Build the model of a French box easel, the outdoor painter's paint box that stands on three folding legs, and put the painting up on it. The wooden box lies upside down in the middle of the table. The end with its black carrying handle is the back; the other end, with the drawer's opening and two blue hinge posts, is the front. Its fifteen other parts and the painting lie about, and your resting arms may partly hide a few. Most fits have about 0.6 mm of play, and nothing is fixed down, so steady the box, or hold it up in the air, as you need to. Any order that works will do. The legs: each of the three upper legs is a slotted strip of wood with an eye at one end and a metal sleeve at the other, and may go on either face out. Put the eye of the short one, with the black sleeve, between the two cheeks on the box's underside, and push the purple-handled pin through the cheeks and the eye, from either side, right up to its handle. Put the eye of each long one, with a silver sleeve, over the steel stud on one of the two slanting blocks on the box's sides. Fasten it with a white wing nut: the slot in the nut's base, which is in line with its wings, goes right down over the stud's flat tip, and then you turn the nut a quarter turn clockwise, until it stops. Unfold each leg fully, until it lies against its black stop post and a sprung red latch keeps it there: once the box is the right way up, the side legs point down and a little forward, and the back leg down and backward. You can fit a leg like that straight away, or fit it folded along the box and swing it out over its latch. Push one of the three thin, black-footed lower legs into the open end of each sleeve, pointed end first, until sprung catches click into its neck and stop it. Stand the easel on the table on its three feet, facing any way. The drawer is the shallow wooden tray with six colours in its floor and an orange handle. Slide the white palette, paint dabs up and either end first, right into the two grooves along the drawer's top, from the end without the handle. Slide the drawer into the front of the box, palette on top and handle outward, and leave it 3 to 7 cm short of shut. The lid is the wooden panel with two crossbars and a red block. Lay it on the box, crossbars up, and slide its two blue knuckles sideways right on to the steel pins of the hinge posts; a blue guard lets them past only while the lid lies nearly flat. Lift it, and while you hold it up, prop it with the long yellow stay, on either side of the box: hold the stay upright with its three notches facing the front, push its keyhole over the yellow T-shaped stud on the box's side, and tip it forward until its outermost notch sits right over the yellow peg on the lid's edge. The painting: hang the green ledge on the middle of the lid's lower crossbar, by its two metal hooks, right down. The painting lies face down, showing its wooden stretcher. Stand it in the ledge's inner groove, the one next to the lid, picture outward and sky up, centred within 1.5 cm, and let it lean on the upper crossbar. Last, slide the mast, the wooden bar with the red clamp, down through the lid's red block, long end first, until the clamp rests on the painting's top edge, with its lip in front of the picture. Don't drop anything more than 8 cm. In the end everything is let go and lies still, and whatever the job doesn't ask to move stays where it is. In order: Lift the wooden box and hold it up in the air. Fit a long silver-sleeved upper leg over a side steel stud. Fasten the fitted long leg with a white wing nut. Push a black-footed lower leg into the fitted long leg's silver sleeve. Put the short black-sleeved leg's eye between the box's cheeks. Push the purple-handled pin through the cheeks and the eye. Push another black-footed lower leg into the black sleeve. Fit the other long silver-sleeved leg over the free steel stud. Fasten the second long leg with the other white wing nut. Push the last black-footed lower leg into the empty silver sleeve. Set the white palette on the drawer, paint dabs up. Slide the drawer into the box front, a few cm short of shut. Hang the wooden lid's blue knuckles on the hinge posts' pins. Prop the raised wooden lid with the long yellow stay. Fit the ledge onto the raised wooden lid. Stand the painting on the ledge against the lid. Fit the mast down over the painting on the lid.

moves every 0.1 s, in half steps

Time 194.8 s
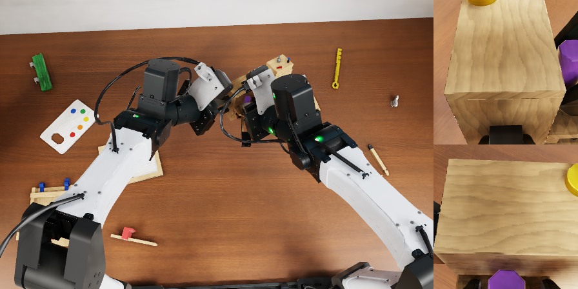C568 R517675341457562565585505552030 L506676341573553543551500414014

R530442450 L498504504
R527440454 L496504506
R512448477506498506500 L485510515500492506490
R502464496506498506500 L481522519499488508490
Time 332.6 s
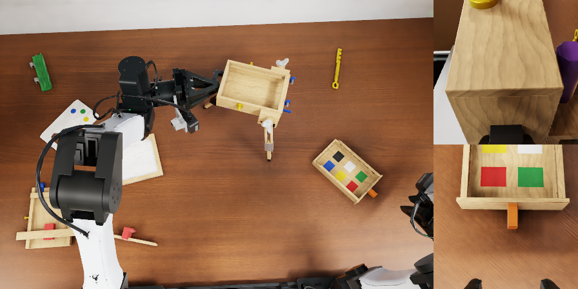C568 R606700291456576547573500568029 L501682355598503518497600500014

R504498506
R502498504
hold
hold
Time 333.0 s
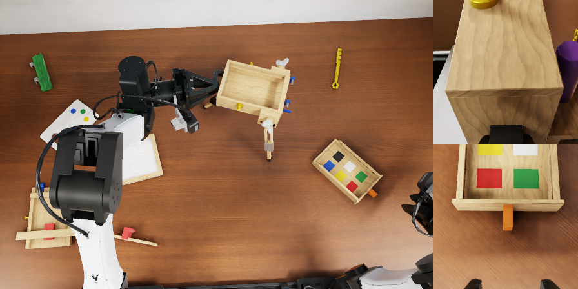C568 R606699291456576548573500568029 L501682355598503518497600500014

hold
L500504500
L500508500
L500514500502502502490
L500518500
L502518500
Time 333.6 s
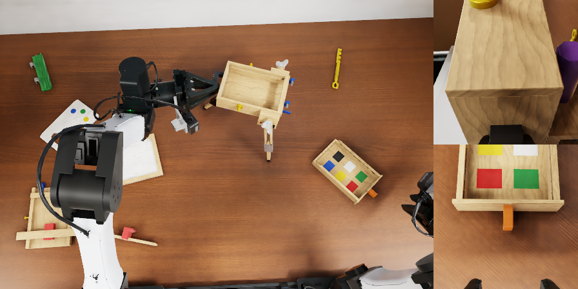C568 R606699291456576548573500568029 L501683355598504518496600500014

L502518500504504502490
L502518500
L502516500
L500514502
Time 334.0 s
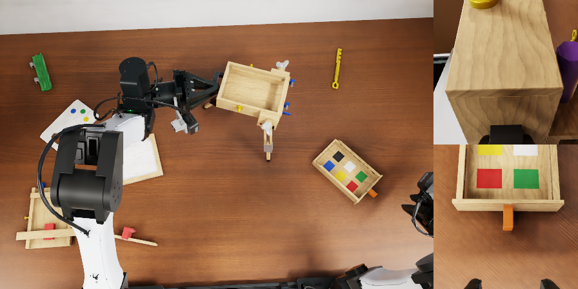C568 R606699291456576548573500568029 L501683354599503517496600502014

L500516502
L500514502
L500516502
L500514502
L500514500
L500514500
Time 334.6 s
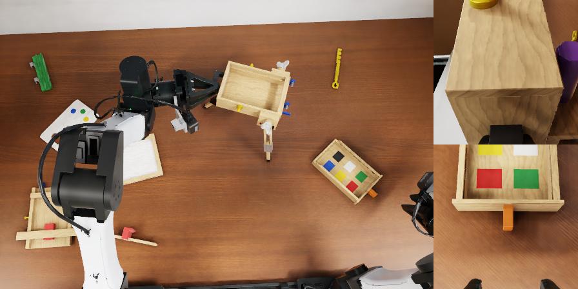C568 R606699291456576548573500568029 L501684355599503516496600502014

L500514500
L500512498
L500512498
L500510498
L500510498
L500508498
L500508498
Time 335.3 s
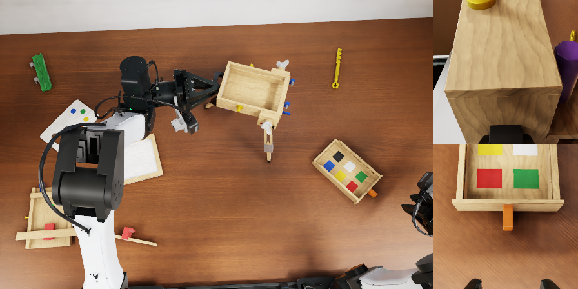C568 R606699291456576548573500568029 L501684355599504516496600502014

L500506498
L500506498
L500506498
L500506498
L500506498
L500506498
L500506498
L500506498
L500506498
L500506498
L500504500
L498500500
L498500500500500500526
L498498500502500500526
L498494500500500500519
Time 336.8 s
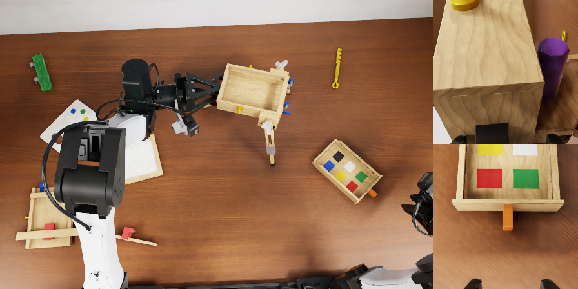C568 R606699291456576548573500568029 L501688355599505516495600503038

L500474500
L500466502
L498464502
L478464500
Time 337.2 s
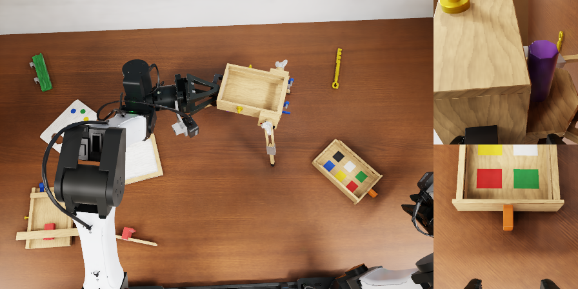C568 R606699291456576548573500568029 L501689355599505515494600502039

L462464499
L456464495
L458462497
L462464495508498497500
